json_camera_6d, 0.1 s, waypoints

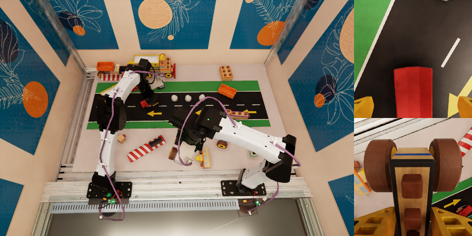R 28 108 780, -25 42 87, -92 -37 -9, 31. L -142 -118 1086, 22 38 90, 49 75 -44, 78. Camera 943, 0 -50 -87
{"right": {"position": [0.028, 0.108, 0.780], "rotation": [-0.290, 0.828, -0.480, -0.924, -0.373, -0.085], "gripper": 0.031}, "left": {"position": [-0.142, -0.118, 1.086], "rotation": [0.843, -0.537, 0.016, 0.488, 0.753, -0.441], "gripper": 0.078}}

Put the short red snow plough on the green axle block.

{"right": {"position": [0.029, 0.108, 0.780], "rotation": [-0.296, 0.826, -0.480, -0.924, -0.374, -0.075], "gripper": 0.000}, "left": {"position": [-0.141, -0.117, 1.088], "rotation": [0.843, -0.537, 0.013, 0.486, 0.753, -0.443], "gripper": 0.077}}
